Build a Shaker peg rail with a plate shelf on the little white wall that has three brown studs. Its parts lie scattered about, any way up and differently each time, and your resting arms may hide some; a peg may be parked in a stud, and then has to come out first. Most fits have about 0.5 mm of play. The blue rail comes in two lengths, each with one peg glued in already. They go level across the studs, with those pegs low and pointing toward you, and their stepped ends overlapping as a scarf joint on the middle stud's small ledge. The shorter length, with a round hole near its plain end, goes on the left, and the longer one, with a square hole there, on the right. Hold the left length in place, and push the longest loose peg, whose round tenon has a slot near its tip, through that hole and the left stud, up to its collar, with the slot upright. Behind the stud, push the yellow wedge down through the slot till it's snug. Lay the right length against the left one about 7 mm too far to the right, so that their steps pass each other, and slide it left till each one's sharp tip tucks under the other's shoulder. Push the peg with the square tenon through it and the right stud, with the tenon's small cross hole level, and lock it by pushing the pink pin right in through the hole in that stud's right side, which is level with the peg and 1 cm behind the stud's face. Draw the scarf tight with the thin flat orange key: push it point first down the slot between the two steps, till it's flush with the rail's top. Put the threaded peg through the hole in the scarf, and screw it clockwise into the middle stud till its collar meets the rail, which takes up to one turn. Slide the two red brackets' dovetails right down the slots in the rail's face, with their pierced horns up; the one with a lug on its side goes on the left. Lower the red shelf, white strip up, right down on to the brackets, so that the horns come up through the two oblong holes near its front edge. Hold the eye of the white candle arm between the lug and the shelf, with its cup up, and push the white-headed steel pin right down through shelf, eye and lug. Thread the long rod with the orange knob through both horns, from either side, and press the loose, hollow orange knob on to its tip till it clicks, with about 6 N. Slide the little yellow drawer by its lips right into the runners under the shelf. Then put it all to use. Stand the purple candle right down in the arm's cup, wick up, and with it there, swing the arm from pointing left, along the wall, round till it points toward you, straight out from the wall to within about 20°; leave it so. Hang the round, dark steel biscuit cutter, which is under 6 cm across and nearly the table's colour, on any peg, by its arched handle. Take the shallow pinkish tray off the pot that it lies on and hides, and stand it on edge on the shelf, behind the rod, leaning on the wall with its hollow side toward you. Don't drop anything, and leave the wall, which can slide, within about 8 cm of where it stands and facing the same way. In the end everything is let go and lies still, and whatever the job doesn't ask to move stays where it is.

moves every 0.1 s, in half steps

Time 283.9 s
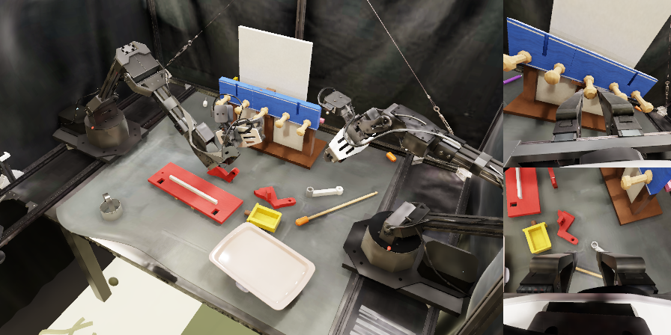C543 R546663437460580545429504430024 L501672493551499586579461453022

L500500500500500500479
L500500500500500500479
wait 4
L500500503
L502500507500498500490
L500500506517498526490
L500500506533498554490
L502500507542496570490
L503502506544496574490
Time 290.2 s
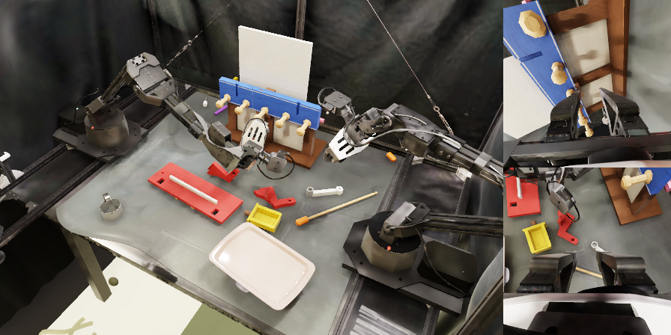C543 R546663437460580545429504430024 L508683486535533588465592480032

L486530447461480481500
L481528453466478475500
L480518466474478460500
L482508478482478449500
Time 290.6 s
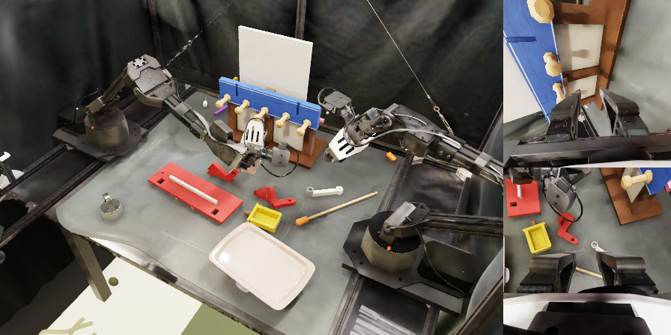C543 R546663437460580545429504430024 L506685483530542585489591459032

L484500485488478441500
L484490491490478437500
L484486491489480434500
L485480492489482431500
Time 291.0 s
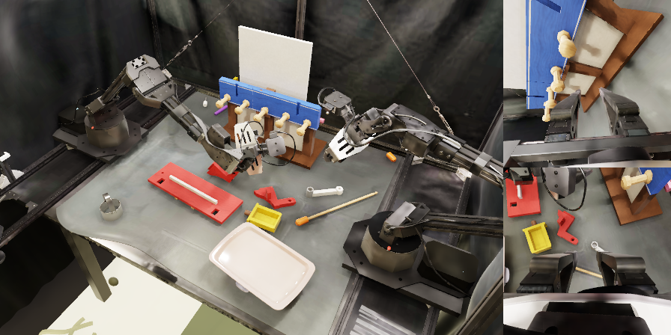C543 R546663437460580545429504430024 L504685485532535588531584455032

L487474491488484430500
L488472492488486430500
L490474491488490430500
L488476492488490430500
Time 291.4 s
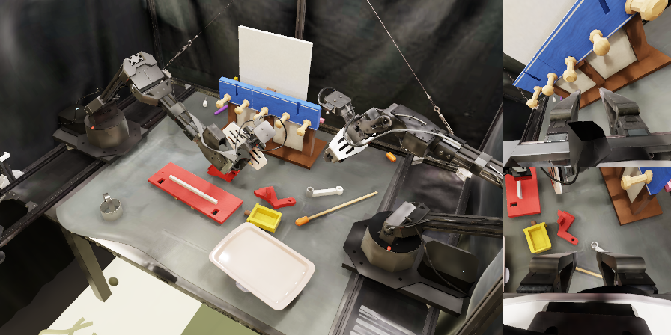C543 R546663437460580545429504430024 L502681487536526589568559455032

L490474491487494431500
L490474491487494431500
L491474489485496433500
L489476488485498433500
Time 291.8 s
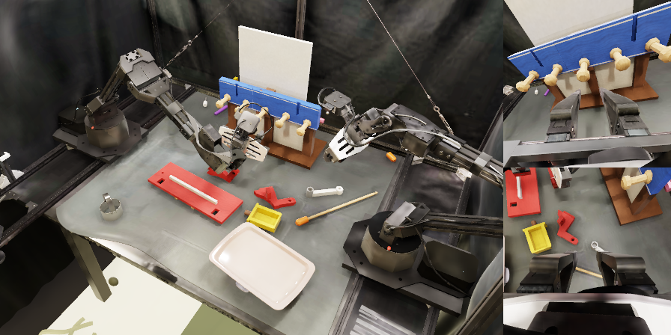C543 R546663437460580545429504430024 L501678488541517590588520456032

L489476488485500436500
L491476486484502437500
L491476486484504440500
L491476486484506443500
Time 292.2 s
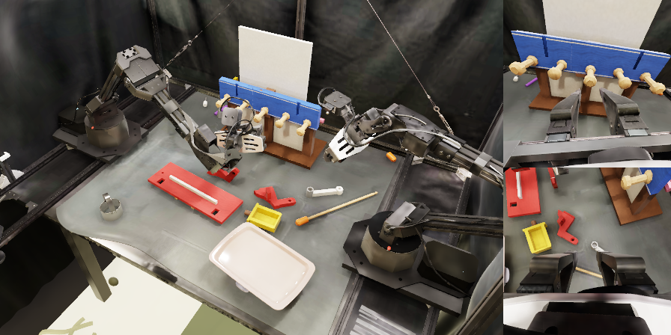C543 R546663437460580545429504430024 L500675489545508589588480457032

L492480485486506447500
L491480483488508451500
L491484483490506464500
L491484483492506474500
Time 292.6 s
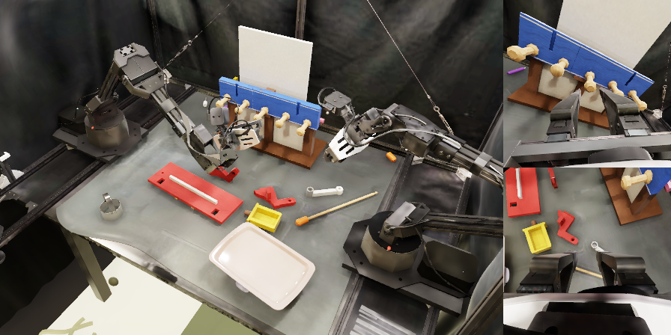C543 R546663437460580545429504430024 L499672490549501587578453458032

L493490483496506486500
L493494483500504494500
L493498483
L493498483
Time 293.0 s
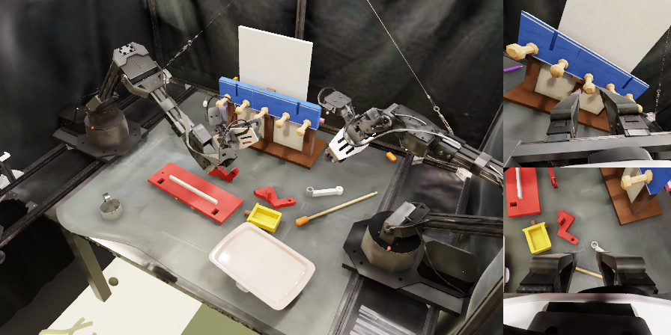C543 R546663437460580545429504430024 L499672490549500587575450457032

L493500483
L493500483
L494500486
L495500493
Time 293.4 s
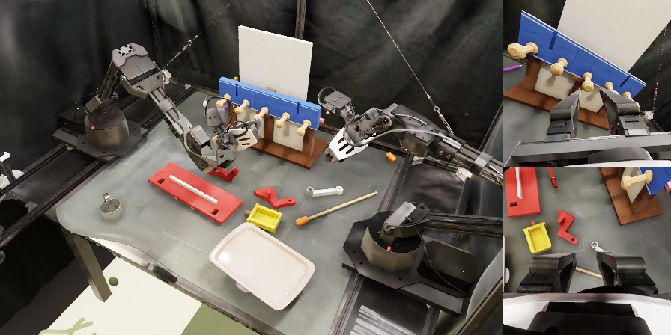C543 R546663437460580545429504430024 L498671488550500586575450456032

L497500497
hold
hold
L502502507497500497507
L503502511497500494507
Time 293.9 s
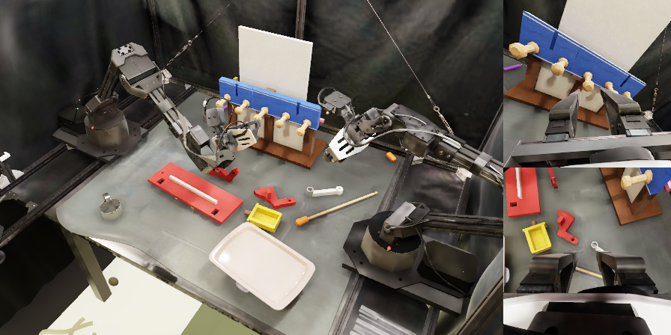C543 R546663437460580545429504430024 L498672488550500586574449457037

L506502511
L508504515497500494500
L508502518495500493500
L511502523
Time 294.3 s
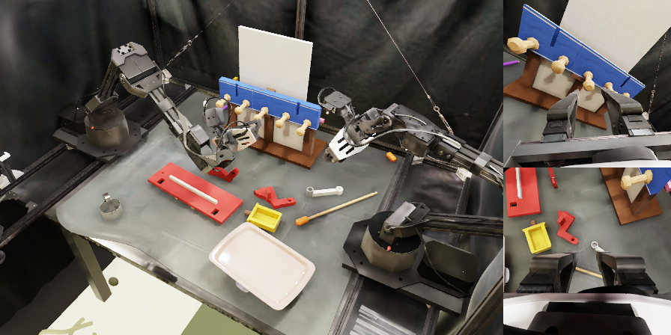C543 R546663437460580545429504430024 L498672489551500586572445458039

L513500525
L512500522
L511498521
L511500521
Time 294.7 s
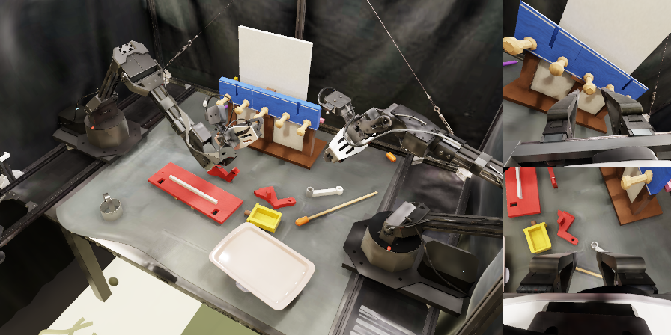C543 R546663437460580545429504430024 L500672491551500586572444458039

L511498521
L509498517
L506500514
L505500512
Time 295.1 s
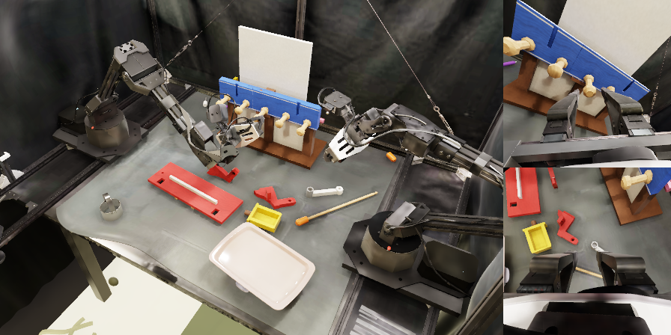C543 R546663437460580545429504430024 L500672492551500586572444458039

L505500512
L506500511
L506500511
L505500510
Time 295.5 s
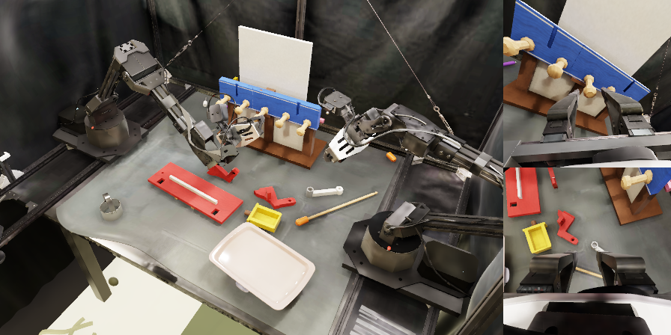C543 R546663437460580545429504430024 L501672493551500586572444458039

L506500508
L503500508
L505500507
hold
hold
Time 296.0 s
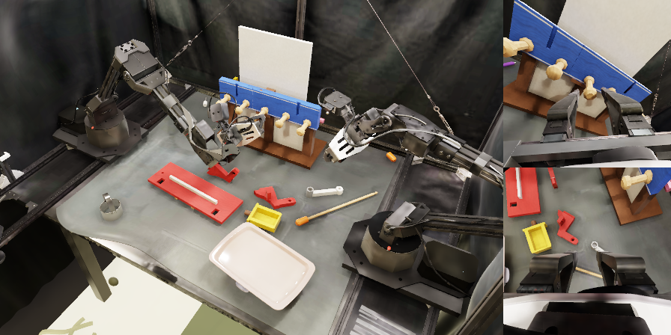C543 R546663437460580545429504430024 L501672494551500586572444458039

hold
hold
L500500500501500501461
L500500500500500500461
L500500500500500500475
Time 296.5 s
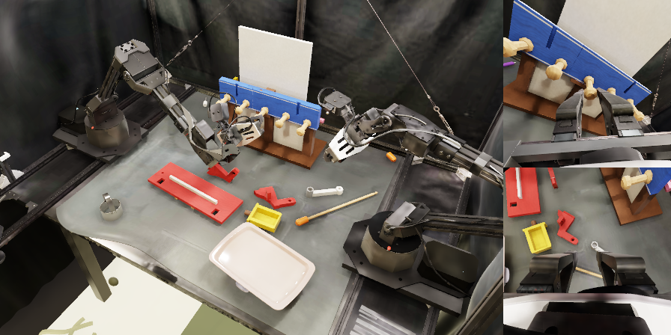C543 R546663437460580545429504430024 L501672494551500586572444458022

L500500500500500500479
L500500500500500500479
L500500500500500500479
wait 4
L500500503
L500500506
L500500506517498526490
L502500507533498554490
L502500507540498569490
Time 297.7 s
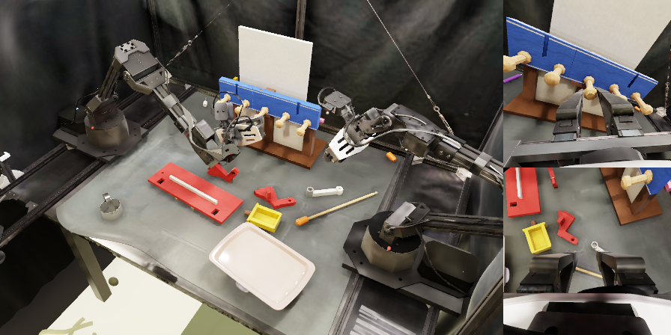C543 R546663437460580545429504430024 L501672494551501586581466452022

L502500507541498572490
L502500507542498570490
L502502507542498570490
L502500507542498570490
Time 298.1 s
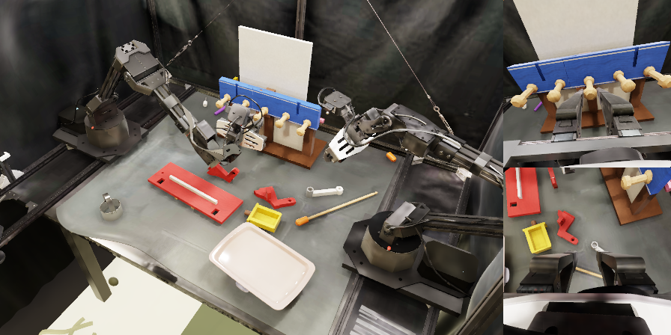C543 R546663437460580545429504430024 L502671494550501586585519450022

L503500506542498570490
L503502506542498570490
L505502507542498570490
L503502506542498570490
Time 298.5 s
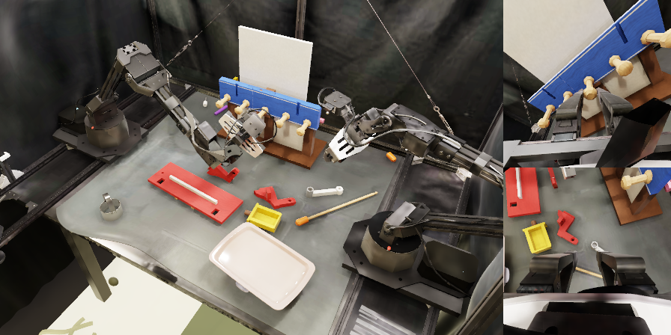C543 R546663437460580545429504430024 L503671494550501587568561460022

L503502506542500570490
L503502506542500570490
L503502506542500570490
L503502506542500570490
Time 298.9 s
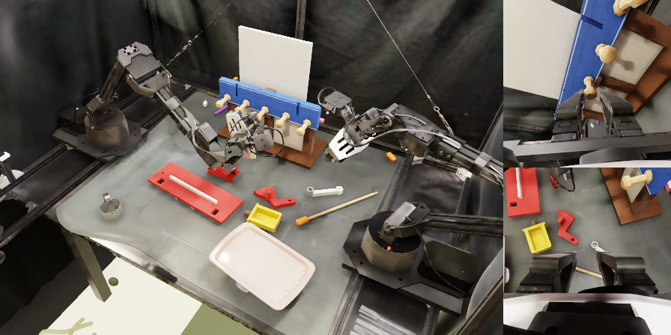C543 R546663437460580545429504430024 L503672493549501587526595484022

L503502506542500570490
L503502506542500570490
L503502506542500570490
L502502507543500569490
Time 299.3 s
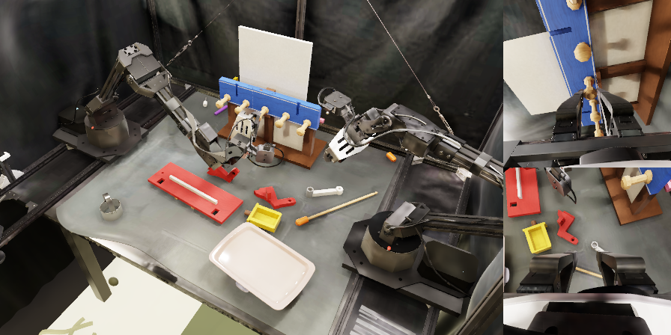C543 R546663437460580545429504430024 L504673493549501587480597510022

L502504507540500569490
L503502506540500569490
L502502507542500570490
L502504507542500570490
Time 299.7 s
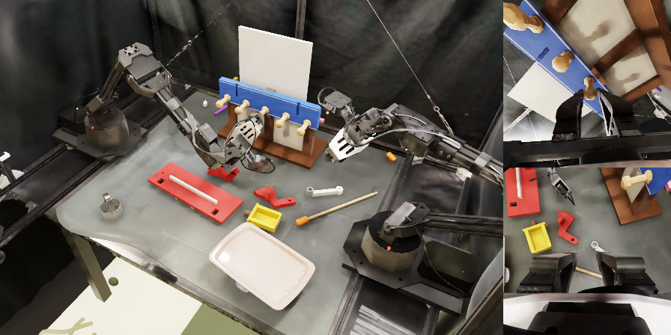C543 R546663437460580545429504430024 L504674494549501587440573533022

L502504507542500570490
L502502507528500544490
L500502506512500516490
L500502506
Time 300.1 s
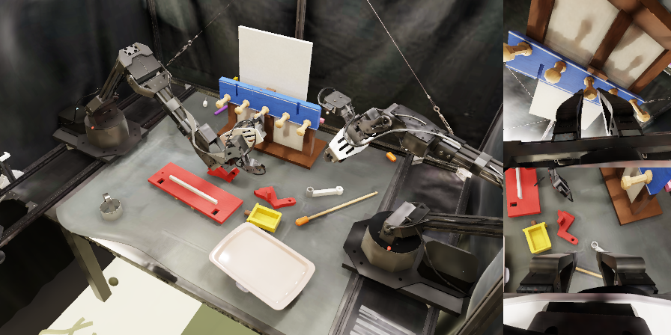C543 R546663437460580545429504430024 L504674494549500587425551542022

L500502506
L500502506
L500502506
L502502504
L502502504
L500500506
L501500501500500500514
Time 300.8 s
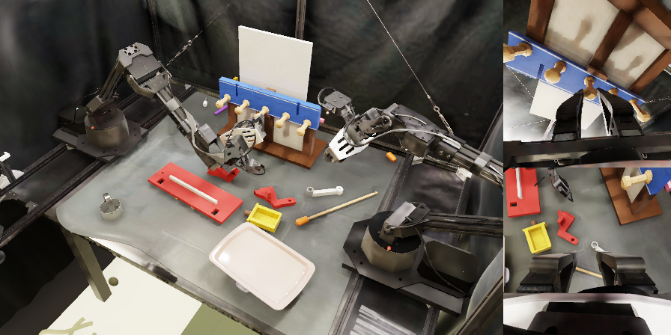C543 R546663437460580545429504430024 L504674494549499587425551543023

L501500496500500500512
L500500497500500500510
L497502492
L493502481
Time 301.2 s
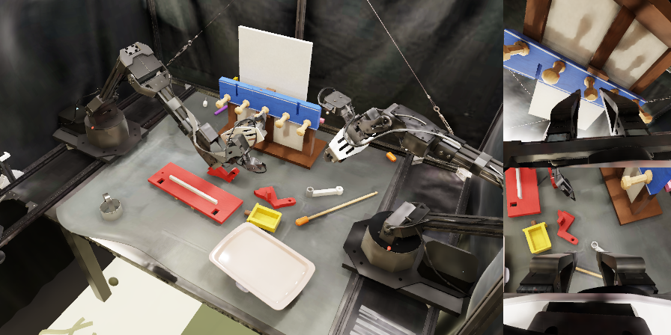C543 R546663437460580545429504430024 L504674496548498588425551542032

L490502475
L487502470
L484504464
L482498457494502497500
